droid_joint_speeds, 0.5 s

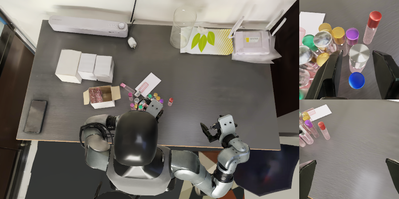R joints 10 -38 -66 -49 16 74 85, 174 -265 187, 71 38 -59, 42 -90 -8, 82. L joints -53 30 -65 -32 -82 31 72, 240 -53 87, 68 -42 -59, -53 -85 -1, 35. Camera -27 -22 1052, 30 1 -95, 8 -100 1

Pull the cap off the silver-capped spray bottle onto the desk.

[0.00, 0.00, 0.00, 0.00, 0.00, 0.00, 0.00, 0.00, 0.01, 0.01, -0.01, 0.03, 0.03, -0.01, -0.04, 0.58]
